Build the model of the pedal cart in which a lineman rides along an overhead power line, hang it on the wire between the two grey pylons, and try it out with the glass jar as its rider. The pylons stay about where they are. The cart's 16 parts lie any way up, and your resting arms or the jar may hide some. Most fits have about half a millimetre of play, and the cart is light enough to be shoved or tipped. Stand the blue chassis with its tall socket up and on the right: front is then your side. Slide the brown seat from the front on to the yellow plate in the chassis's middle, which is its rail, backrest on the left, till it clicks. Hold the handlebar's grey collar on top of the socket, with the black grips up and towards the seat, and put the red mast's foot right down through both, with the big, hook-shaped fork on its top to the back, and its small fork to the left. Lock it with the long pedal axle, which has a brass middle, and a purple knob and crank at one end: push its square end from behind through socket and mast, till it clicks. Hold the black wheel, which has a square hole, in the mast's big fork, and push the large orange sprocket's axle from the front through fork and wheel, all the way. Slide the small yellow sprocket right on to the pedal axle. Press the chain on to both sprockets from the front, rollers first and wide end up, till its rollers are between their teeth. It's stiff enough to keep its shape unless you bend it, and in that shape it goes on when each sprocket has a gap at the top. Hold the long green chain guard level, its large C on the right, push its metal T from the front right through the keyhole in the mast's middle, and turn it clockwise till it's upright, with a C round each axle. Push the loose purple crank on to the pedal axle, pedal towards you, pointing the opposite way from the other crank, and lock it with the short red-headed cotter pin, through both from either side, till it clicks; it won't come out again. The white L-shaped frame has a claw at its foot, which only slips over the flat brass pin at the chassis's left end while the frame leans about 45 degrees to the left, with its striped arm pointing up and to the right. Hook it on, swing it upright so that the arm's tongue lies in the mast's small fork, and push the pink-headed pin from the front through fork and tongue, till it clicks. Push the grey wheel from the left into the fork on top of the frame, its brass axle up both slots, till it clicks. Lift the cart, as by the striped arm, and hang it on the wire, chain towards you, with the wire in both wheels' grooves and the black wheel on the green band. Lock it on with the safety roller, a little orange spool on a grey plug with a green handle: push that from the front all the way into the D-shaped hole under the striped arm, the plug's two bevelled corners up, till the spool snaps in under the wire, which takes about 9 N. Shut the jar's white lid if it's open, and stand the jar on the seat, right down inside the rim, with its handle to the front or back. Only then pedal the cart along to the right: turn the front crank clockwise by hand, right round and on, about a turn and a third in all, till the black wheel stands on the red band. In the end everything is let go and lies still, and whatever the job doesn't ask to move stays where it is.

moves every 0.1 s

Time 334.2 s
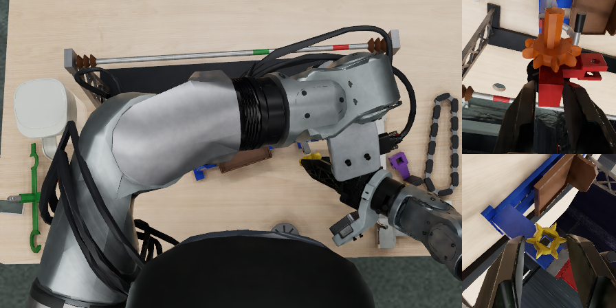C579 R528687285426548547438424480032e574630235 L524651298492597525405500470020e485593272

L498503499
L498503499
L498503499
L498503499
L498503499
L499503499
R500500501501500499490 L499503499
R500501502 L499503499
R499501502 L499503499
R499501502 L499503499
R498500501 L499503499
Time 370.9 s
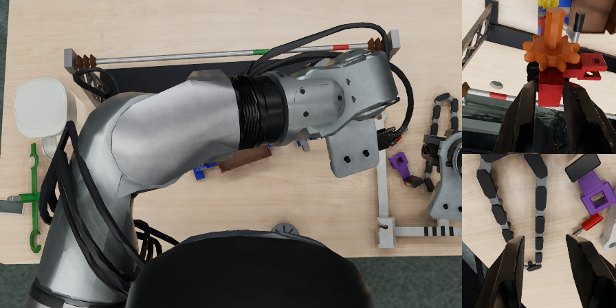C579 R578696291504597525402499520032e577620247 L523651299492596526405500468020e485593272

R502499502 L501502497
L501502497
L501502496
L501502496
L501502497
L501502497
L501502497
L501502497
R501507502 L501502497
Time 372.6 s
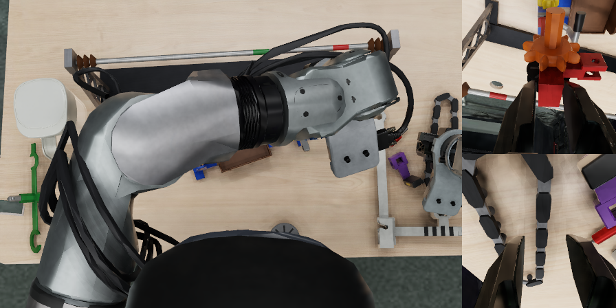C579 R578703293503597525402498520032e571624251 L523651299492596526405500468020e485593272

R503506501 L501502497
R504505501 L501502497
R504504501 L501502497
R503503500 L501502497
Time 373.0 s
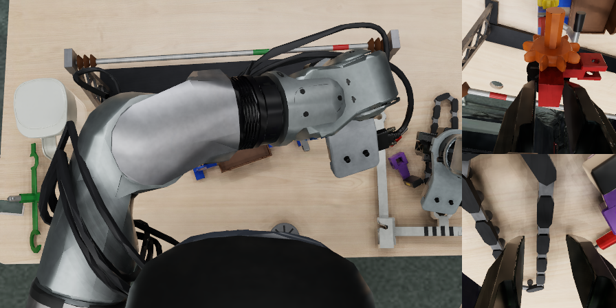C579 R579705294504597525402498520032e568626253 L523651299492596526405500468020e485593272

R503501499 L501502497
R502500499500500499468 L501502497
R500501499500500499468 L501502497
R501501499500500499482 L501502497
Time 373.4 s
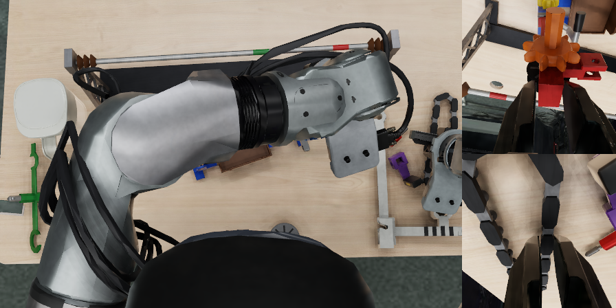C579 R579705294505597525402499520009e567626253 L523651299492596526405500468020e485593272

R502501499500500499492 L501502497
R501501498500500500492 L501502496
R501501499500500500492 L501502496
R500501499 L501502497
R501501498 L501502497
L501502497
L501502497
R501501498 L501502497
R501501498 L501502497
R501500498 L501502497
R501501498 L501502497
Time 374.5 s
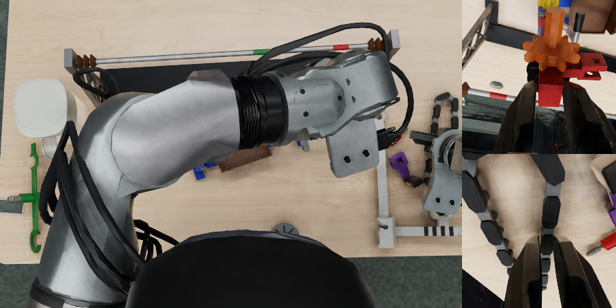C579 R580705294505597526402500520009e568626253 L523651299492596526405500468020e485593272

L501502496
L501502496
L501502497
R499496500 L500501499500500500490
R499491500 L500500500
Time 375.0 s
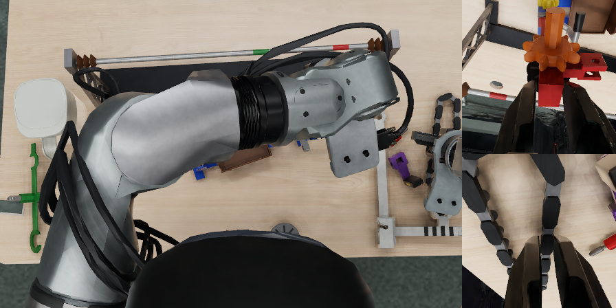C579 R580705293506597525402501520009e569625252 L523651299491596526405500468020e485593272

R497484500 L500501499500500500520
R496480502 L500501499500500500520
R495480502 L500499499500500500515
R494483502 L501496501
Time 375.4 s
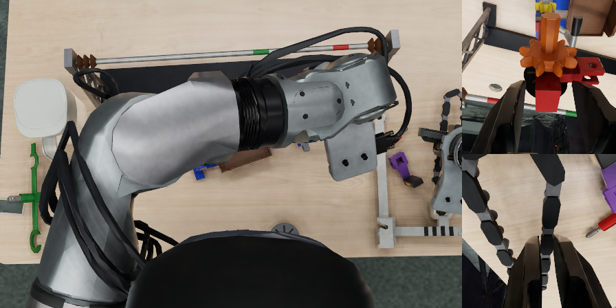C579 R581699293506597525402501520009e574621250 L523652298491597525405499469038e485593272

R493482499500503505492 L502492499
R492480497500506508492 L502487499
R490473494500511513492 L503480497
R486467493500514517492 L504476497
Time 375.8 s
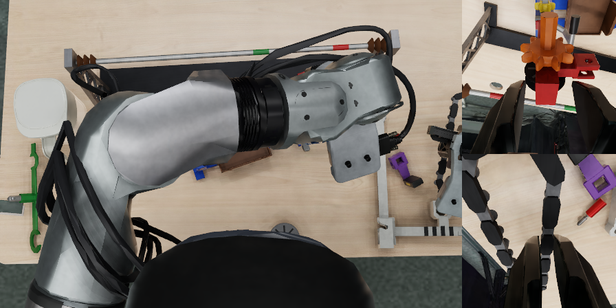C579 R580692290500597523405493529009e579617246 L523649298491596525405499469038e485591272

R483464493500516519492 L504477496
R480465495500516520492 L503481496
R480466497501516520492 L507479496499501498500
R482466497501516520492 L511475496497501496500
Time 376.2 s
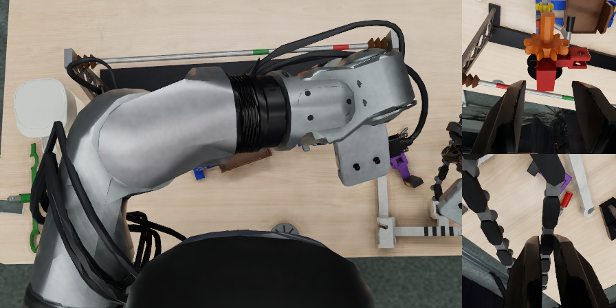C579 R576681286485596523416476548009e583611240 L524643296491597524405499469038e484588271

R482467497501516520492 L511468497493501494500
R481468498501515520492 L509464497489500493500e501485495
R480470499501515519492 L500480503486499493500e498495499
R481471500501516519492 L492499509485498494500
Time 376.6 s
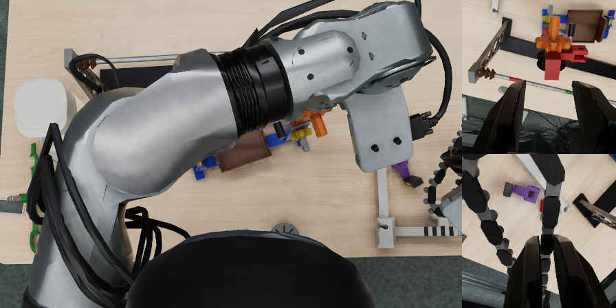C579 R571672283470592525434461564009e586605234 L526636296498599510405501469038e485586271

R481473500501517519492 L490515510488499496500
R481474500501517519492 L493516511493499498500
R481475502502517519492 L498511508496500499500
R481476503502516519492 L499507507
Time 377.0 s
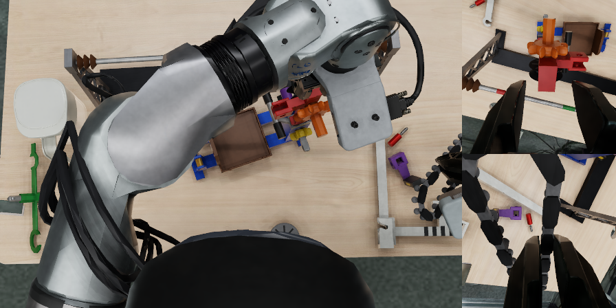C579 R566666281458585531458451576009e587599230 L524642298500600499405499468038e485592272

R481478503502516519492 L499501505
R481480502501517519492 L499498503
R481482503501517518492 L500497502
R481484503501517518492 L500497502
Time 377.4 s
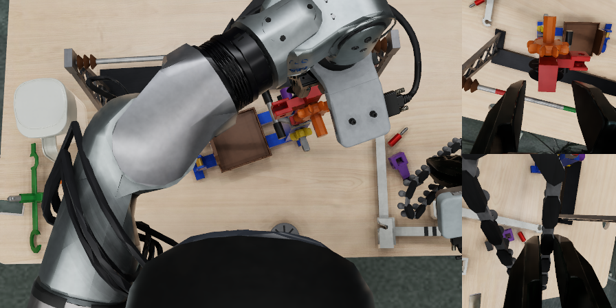C579 R561661280449576540485446583009e586594228 L523643298500600498405499467038e486593272

R482486503501516518492 L500497502e503492498
R482488503500516519492 L500497502e503492497
R483490502499517519492 L501497502
R483492502499517518492 L500497502
